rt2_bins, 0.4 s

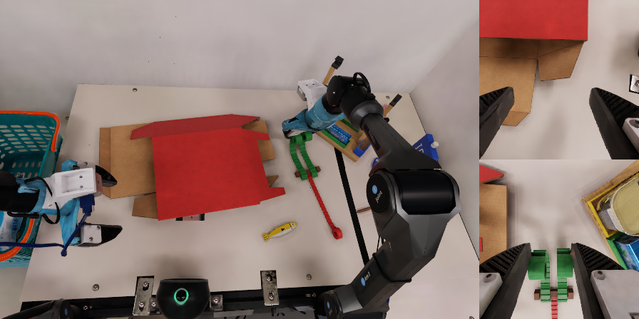R 435 -262 63, 24 7 -97, 25 -97 -1, 50. L 221 200 89, 16 -59 -79, -98 -19 -5, 92. Camera 2 -1 711, 47 -12 -88, -5 -99 10

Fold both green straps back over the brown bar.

0 129 130 101 127 137 129 147 128 128 128 128 128 128 0
